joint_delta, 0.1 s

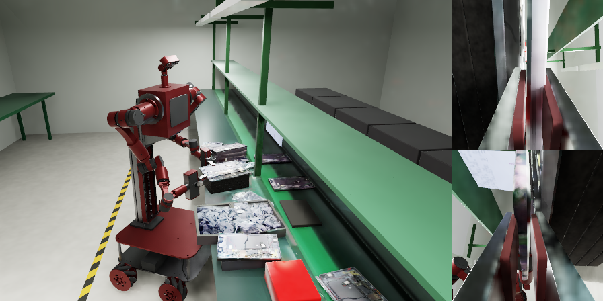R joints 99 -120 -29 -87 53 122 -29, 306 -133 97, 31 95 5, 3 4 -100, 8. L joints -47 -96 136 -120 -49 6 -5, 296 38 104, 76 -65 0, -4 -4 100, 8. Camera 1030 -1740 911, -32 88 -34, 94 34 0

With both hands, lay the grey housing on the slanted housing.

R500501501505500499499492 L495508505505492486500492
